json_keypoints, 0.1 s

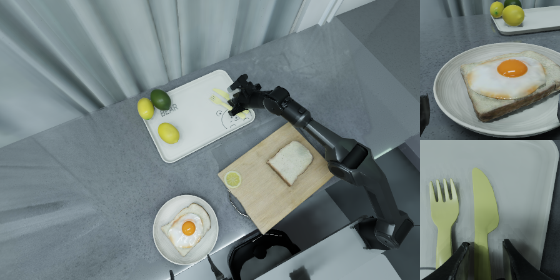R 610 -77 15, 61 26 -75, 39 -92 0, 26. L 179 287 60, 98 -6 -21, -7 -100 -4, 99. Camera 251 194 763, 32 -15 -94, -44 -90 0
{"right": {"points": [536.5, -107.8, 104.9, 601.1, -55.3, 15.4, 618.9, -97.9, 15.2]}, "left": {"points": [61.7, 294.5, 85.3, 174.7, 227.9, 57.8, 183.0, 346.9, 63.1]}}

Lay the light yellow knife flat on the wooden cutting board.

{"right": {"points": [536.4, -107.4, 100.7, 601.6, -54.0, 12.1, 619.9, -97.4, 11.9]}}
